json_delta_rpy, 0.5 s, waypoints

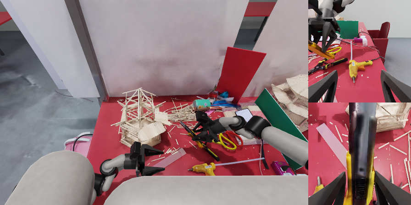R 431 -119 128, 5 73 -68, 99 -10 -4, 38. L 302 34 159, 2 -100 -1, -100 -2 1, 59. Base. Camera 63 62 720, 70 0 -72, 0 -100 0

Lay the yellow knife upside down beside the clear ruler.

{"right": {"position": {"x": -64.7, "y": 37.3, "z": 26.1}, "rotation": {"roll": 24.3, "pitch": -3.3, "yaw": 2.8}, "grip": 0.00}, "left": {"position": {"x": 8.8, "y": -10.5, "z": -14.6}, "grip": 0.67}, "base": {"forward": -0.1, "left": 0.0, "turn_left": 0.0}}
